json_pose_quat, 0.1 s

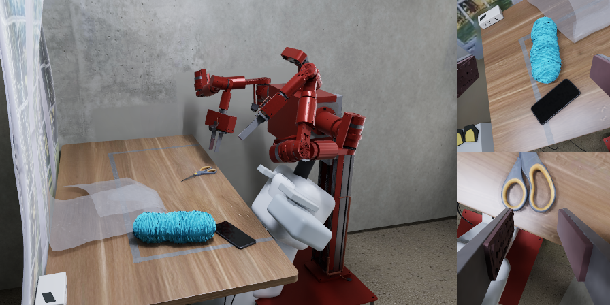R 343 -175 104, 28 10 -95, 34 -94 0, 35. L 430 402 350, 75 -3 -67, -31 -90 -32, 94. Camera 944 1676 793, -32 -88 -34, -94 34 0
{"right": {"position": [0.343, -0.175, 0.104], "rotation": [0.025, -0.973, -0.173, -0.151], "gripper": 0.035}, "left": {"position": [0.430, 0.402, 0.350], "rotation": [0.082, -0.887, 0.214, -0.401], "gripper": 0.094}}

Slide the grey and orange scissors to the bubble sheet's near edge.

{"right": {"position": [0.354, -0.161, 0.075], "rotation": [0.029, -0.974, -0.167, -0.152], "gripper": 0.034}}
